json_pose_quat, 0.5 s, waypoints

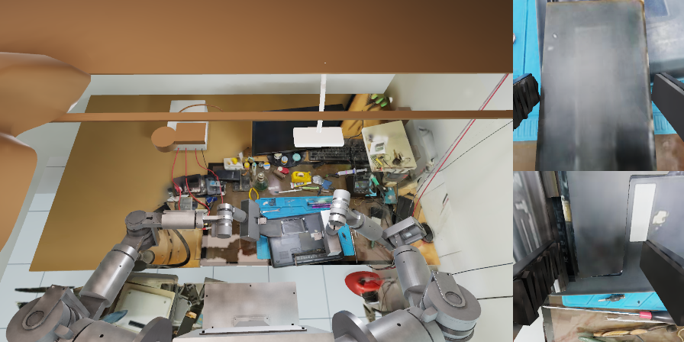R 334 -331 90, 1 -10 -99, 100 9 0, 55. L 405 -69 63, -3 -56 -83, -100 3 1, 79. Camera 69 5 1269, 46 -3 -89, -3 -100 2
{"right": {"position": [0.334, -0.331, 0.090], "rotation": [0.038, 0.675, 0.736, -0.035], "gripper": 0.055}, "left": {"position": [0.405, -0.069, 0.063], "rotation": [0.212, 0.666, -0.687, 0.200], "gripper": 0.079}}

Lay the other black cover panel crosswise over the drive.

{"right": {"position": [0.334, -0.332, 0.089]}, "left": {"position": [0.414, -0.146, 0.062], "rotation": [0.198, 0.696, -0.660, 0.203], "gripper": 0.076}}
